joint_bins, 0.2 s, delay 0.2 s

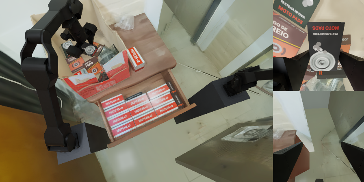R joints 0 70 74 -44 -1 0, 352 -397 285, 77 2 -64, 1 -100 -1, 86. L joints -21 136 119 -72 3 -68, 430 225 37, -1 -5 -100, 73 -68 3, 58. Camera -72 121 647, 31 -10 -95, -31 -95 0

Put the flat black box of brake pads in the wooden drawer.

128 128 128 128 128 128 255 127 110 132 118 127 128 164
